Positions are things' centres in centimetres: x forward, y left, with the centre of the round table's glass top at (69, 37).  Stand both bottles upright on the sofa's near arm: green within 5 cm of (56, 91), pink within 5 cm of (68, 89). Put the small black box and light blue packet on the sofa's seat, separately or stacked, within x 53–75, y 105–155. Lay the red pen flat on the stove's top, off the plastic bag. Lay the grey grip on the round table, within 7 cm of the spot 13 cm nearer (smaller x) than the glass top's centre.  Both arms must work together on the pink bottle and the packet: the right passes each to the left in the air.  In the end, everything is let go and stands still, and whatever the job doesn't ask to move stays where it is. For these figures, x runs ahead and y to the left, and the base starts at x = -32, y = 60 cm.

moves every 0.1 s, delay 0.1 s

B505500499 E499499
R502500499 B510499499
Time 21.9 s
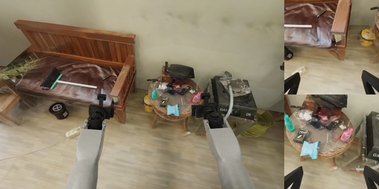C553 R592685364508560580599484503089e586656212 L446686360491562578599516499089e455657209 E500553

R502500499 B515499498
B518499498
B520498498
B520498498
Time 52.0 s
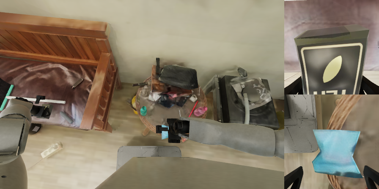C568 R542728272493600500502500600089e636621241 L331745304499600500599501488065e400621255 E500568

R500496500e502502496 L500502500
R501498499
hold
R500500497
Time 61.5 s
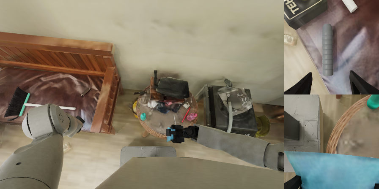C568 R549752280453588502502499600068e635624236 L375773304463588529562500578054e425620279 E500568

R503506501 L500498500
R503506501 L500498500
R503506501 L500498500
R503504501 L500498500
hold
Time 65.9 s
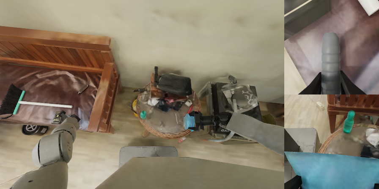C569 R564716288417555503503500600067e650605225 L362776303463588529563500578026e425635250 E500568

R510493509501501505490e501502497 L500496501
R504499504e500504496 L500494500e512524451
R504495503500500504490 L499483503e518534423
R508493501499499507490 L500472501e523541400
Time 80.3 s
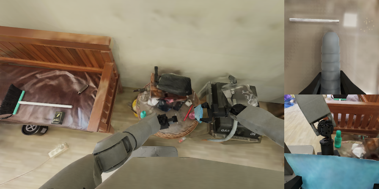C569 R576703297406534503503500600066e651605225 L547772295546589506514499401031e471644239 E500568

R500502500 L500502500500500500519
R500502500
R500502500
hold
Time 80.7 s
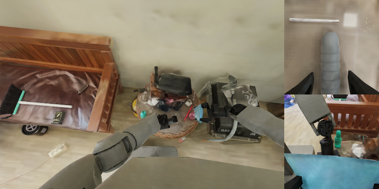C569 R576703297406534503503500600066e651605225 L547772295546589506514499401050e469644238 E500568

R500502500
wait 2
L497493500
R500502500 L494484499
R500502500 L490475499501501498500
L480475496500501497500
L473476493499501495540
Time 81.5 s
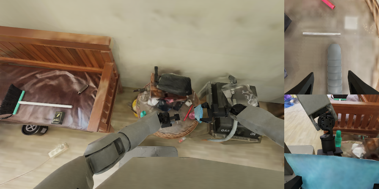C569 R576703297406534503503500600066e651605225 L548760296550587507512501401050e458645236 E500568

R500502500 L472475494500501493540
R500502500 L477481497500501495527
R500502500 L479480497500502493507
Re499505494 L479476497501503489500
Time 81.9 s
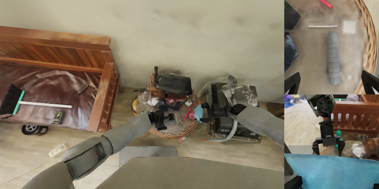C569 R576703297406534503503500600066e651605225 L539752296556583506510501401089e441644232 E500568

R500502500e498506493 L481476496501503489500
R491502498 L473481496500502491500
R481503493499500502490 L471480496500502490500
R478500495499500503490 L474478496500503489500
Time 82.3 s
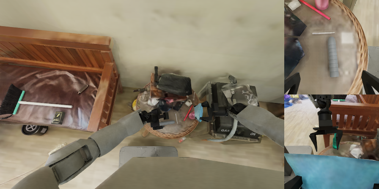C569 R574702297406533504503499600066e650606224 L533740295570571505506501400089e429642230 E500568

R473498498500499504490 L474478497500503489500
R470497499500499504490 L474476498500503489500
R471498500500500504490 L476477497500502490500
R467497498499500504490e487518494 L474479497500502490500
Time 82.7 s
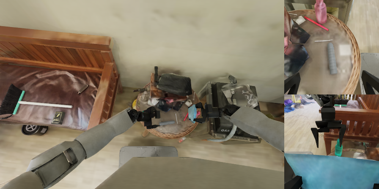C569 R564701297404528503503499600066e648610224 L525729295580560502502501400089e418639227 E500568

R464497498499499505490e486520493 L475478496499503489500
R462497495499499505490 L476478496499503489500
R461499492499499505490 L475477498500503489500
R462496498500500505490 L475476497500503489500
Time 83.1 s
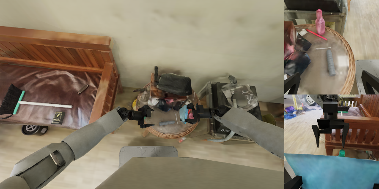C569 R550699295402521502502500600066e643615223 L517718295589545498498500400089e410635225 E500568

R464497499500499505490 L475478497499503490500e484495490
R463496498500499505490 L475478497499502490500e485495490
R461496497500499505490e480521495 L477477496499502489500
R462496498500499505490e479521494 L478477494499503489500
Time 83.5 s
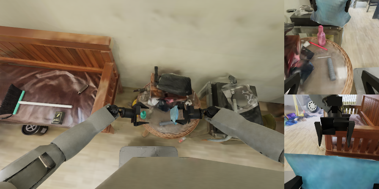C569 R536697294401515501500499600066e637621224 L508707295595530494494500400089e404632223 E500568

R462496497499500506490 L476478496499503490500
R462497495499499505490 L475476499499502490500
R464497497500499505490 L476477499499502490500
R468497499500500504490 L478481498499502492500
